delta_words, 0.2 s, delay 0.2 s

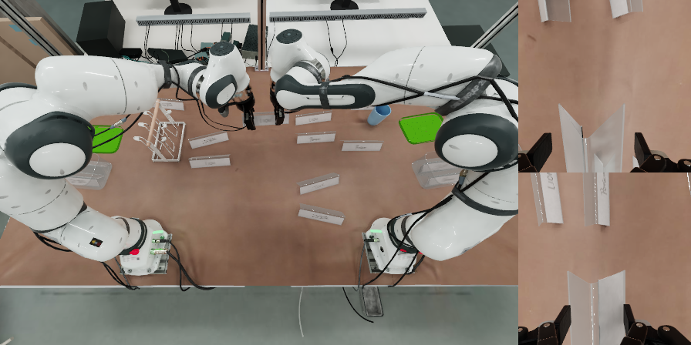R 71 725 526, 0 100 -1, 6 -1 -100, 60. L -34 737 518, 20 98 1, -7 0 100, 89. Camera 936, -1 94 35, 100 1 0

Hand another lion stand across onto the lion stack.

R right 0 tipaway 0 close 40 L right 0 tipaway 0 close 40
